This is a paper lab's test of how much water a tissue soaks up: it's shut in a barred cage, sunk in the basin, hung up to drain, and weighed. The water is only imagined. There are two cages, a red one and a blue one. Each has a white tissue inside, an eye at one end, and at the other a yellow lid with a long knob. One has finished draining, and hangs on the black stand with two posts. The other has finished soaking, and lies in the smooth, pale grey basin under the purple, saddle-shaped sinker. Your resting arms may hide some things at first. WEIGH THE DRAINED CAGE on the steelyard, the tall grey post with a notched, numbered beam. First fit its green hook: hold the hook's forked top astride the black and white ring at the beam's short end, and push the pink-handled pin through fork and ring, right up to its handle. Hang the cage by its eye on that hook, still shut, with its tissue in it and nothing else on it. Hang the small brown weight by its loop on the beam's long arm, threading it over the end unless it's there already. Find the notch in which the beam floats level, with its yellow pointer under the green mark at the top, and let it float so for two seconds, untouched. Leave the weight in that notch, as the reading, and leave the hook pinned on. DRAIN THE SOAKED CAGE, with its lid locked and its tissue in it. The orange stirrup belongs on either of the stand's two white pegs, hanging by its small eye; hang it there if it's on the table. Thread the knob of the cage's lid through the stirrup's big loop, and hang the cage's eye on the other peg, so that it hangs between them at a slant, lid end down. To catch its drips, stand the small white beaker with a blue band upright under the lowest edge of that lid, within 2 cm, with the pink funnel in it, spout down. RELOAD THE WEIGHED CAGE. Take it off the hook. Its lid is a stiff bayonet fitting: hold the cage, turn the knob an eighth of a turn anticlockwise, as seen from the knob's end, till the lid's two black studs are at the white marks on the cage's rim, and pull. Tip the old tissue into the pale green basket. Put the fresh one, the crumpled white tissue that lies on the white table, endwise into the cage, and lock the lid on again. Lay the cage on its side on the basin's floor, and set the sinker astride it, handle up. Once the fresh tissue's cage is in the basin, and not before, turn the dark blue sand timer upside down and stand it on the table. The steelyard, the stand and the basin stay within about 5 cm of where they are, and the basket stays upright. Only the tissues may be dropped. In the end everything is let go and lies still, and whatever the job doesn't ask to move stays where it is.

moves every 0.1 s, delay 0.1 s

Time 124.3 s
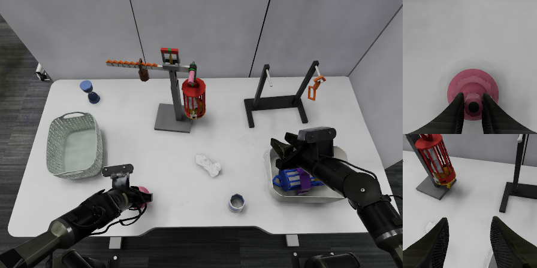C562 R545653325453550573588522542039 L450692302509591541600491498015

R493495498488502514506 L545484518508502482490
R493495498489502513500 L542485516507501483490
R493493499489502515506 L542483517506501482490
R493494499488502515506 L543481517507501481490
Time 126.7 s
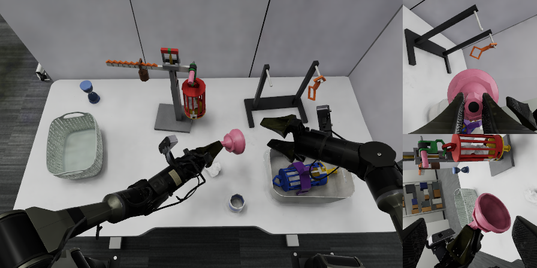C562 R536645325423539550534592479084 L508656323575515565539411477015

R494490499492501513500 L511469504506499484490
R494492499493501511500 L509472504505499486490
R495493498494501510505 L507475502504499487490
R495493498494500509505 L506477502504499489490
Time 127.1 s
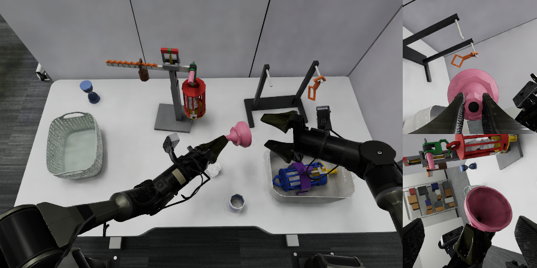C562 R535643326420535549524593472089 L511651324575503566527408473015

R495494497494500509500 L505478501504499489490
R496495497495500509500 L504478501504499490490
R496495498495500508500 L504479501504499490490
R496496498495500508500 L504479501503499490490
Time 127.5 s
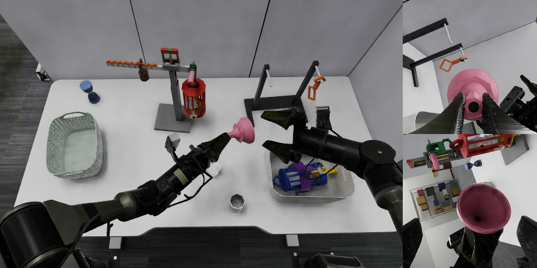C562 R534642326419532549517593467091 L512647324574496567521407471015

R496497497495500507500 L503482501503499491490
R497497497497499505500 L502485501502500493490
R497498496498499504500 L502487500502500495490
R497499496498499504500 L502488500502500496490
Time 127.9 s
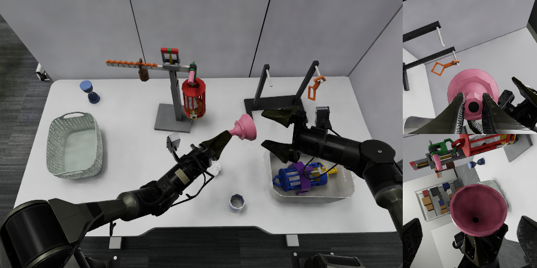C562 R534641326418531548514593465091 L513646325574492567516406470015

R497499496498499503500 L502488501502500497490
R498499497 L502489500502500497490
R499499498 L501491500
L500494499
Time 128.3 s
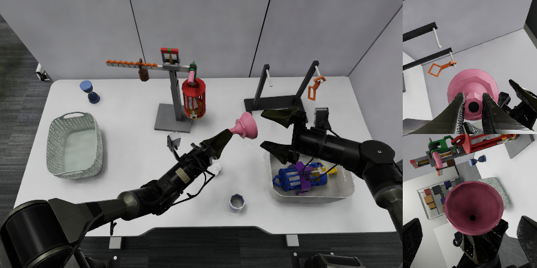C562 R533641325417530547512592464091 L513644325574489567515406469015

L500496500
L500497500
L500498500
hold
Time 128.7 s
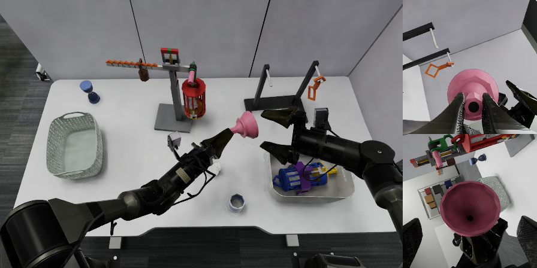C562 R533641325417530547512592463091 L513643325574489567514406469015

hold
R494503505500501501500
R489506510
R487507513500502500500
R491507512
R492505510
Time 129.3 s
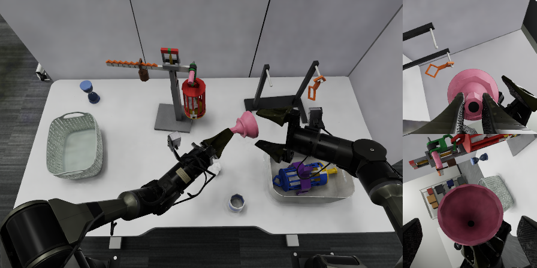C562 R529643328417529548510592462091 L513643325573489567514406469015

R492504508
R492503508
R492502508
R493502508
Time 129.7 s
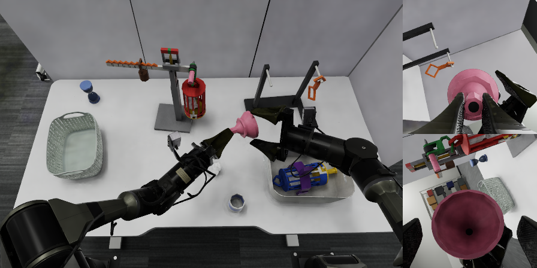C562 R527644329417529548510592461091 L513643325573489567514406469015

R493501508
R495499507
R497498506
R498497506503501499496
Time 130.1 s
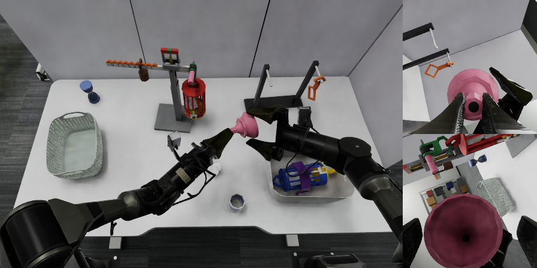C562 R526646330417530548510591460091 L513643325573489567514406468015

R499497505
R499497505503501499493
R499498504502500499495
R499498504502500499460
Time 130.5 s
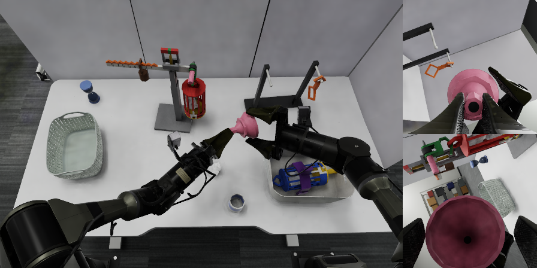C562 R525645331418529548510592462083 L513643325573489567514406468015

R499498502501500499460
R500500501500500499460
R500500500500500499460
R500501500500500499460
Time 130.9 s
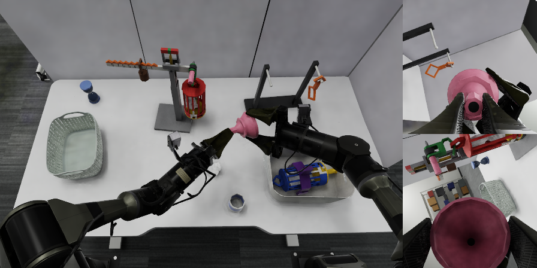C562 R525644331418529549510592462069 L513643325573489567514406469015

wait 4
L500500500500500500519
L500500500500500500519
L500500500500500500514
hold
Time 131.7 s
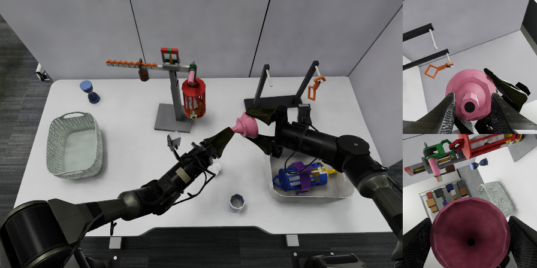C562 R525645332418530549511592462070 L513643325573488567514406468033

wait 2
L489503491
L478504482500500501500
L474505484501498509500
L475505491502497517500
